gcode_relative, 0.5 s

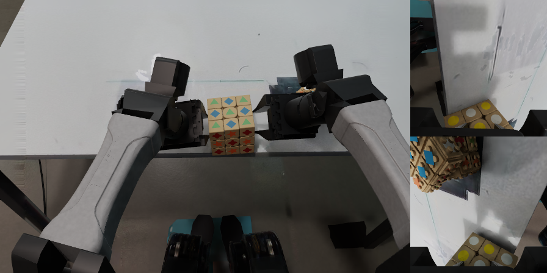R 558 -64 63, 49 25 -83, -85 -5 -52, 39. L 554 43 56, 51 -18 -84, 86 7 51, 38. Camera 110 48 629, 59 0 -81, -2 -100 -1

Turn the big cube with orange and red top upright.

T1 G91 G1 X0.6 Y-1.9 Z-0.6 A-0.3 B-0.1 C-0.6 S38.5
T2 G91 G1 X0.2 Y1.2 Z0.6 A0.1 B-0.3 C0.2 S38.2
